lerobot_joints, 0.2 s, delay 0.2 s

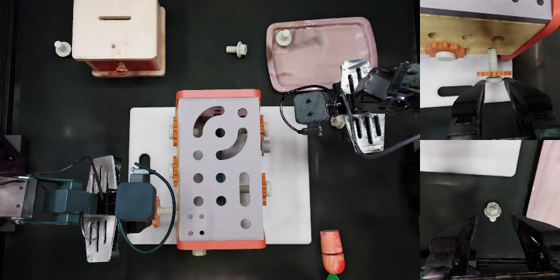R joints -27 -7 44 0 52 -34, 120 -236 57, 0 -1 -100, 99 12 0, 50. L joints -6 -12 48 -7 22 -4, -49 118 99, -13 -54 -83, -98 -5 18, 24. Camera 1 4 698, 12 1 -99, 0 -100 -1
{"right_j1.pos": -27.0, "right_j2.pos": -6.7, "right_j3.pos": 44.2, "right_j4.pos": -0.3, "right_j5.pos": 51.8, "right_j6.pos": -33.8, "right_grip.pos": 81, "left_j1.pos": -5.9, "left_j2.pos": -11.9, "left_j3.pos": 47.8, "left_j4.pos": -7.4, "left_j5.pos": 22.3, "left_j6.pos": -4.0, "left_grip.pos": 40}

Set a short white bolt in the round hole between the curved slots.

{"right_j1.pos": -27.0, "right_j2.pos": -6.7, "right_j3.pos": 44.2, "right_j4.pos": -0.3, "right_j5.pos": 51.8, "right_j6.pos": -33.8, "right_grip.pos": 79, "left_j1.pos": -5.7, "left_j2.pos": -10.8, "left_j3.pos": 46.8, "left_j4.pos": -8.0, "left_j5.pos": 22.1, "left_j6.pos": -3.2, "left_grip.pos": 0}
